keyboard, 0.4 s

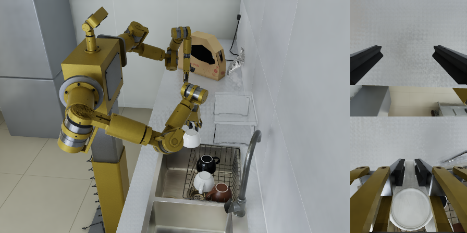R 102 1003 1345, 15 89 42, 95 0 -32, 19. L 72 1004 1815, 0 100 3, -9 3 -100, 91. Camera 1093, 0 56 83, 100 0 0

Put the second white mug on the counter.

R> a12 f19 w96 x19
